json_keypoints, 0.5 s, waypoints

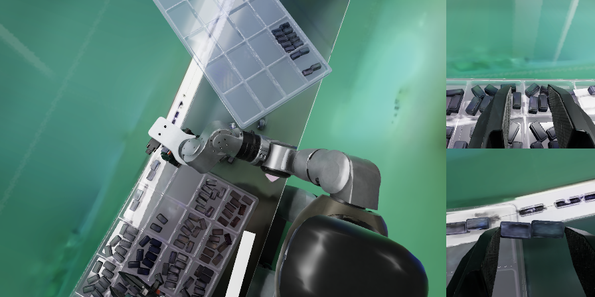R 355 -128 68, 57 -12 -81, -21 -98 0, 53. L 331 189 120, 94 -17 -30, -16 -99 4, 29. Camera 169 2 881, 8 -20 -98, -93 -36 0
{"right": {"points": [287.0, -113.5, 165.3, 363.2, -92.5, 68.0, 347.7, -163.5, 67.6]}, "left": {"points": [218.5, 208.3, 156.8, 327.2, 164.3, 121.5, 335.1, 212.7, 119.4]}}

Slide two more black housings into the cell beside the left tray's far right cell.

{"right": {"points": [293.2, -37.2, 162.8, 367.3, -10.4, 66.4, 359.5, -76.4, 64.9]}, "left": {"points": [218.8, 208.4, 156.7, 327.5, 164.7, 121.4, 335.2, 212.3, 119.3]}}
